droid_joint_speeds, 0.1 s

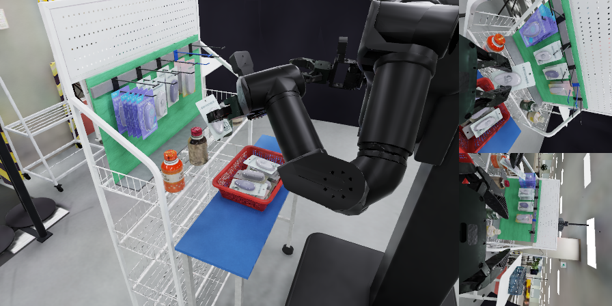R joints 57 -1 -7 -141 -3 -10 11, 340 -233 278, 99 15 7, 14 -99 9, 89. L joints -1 43 -12 -143 63 65 27, 444 120 203, 74 -37 -56, -51 -86 -9, 38. Camera 50 872 618, 36 -76 -54, -91 -42 0

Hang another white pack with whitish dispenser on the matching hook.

[0.00, 0.00, 0.00, 0.00, 0.00, 0.00, 0.00, 0.00, 0.13, -0.13, -0.37, -0.08, -0.80, -0.44, 0.41, 0.75]
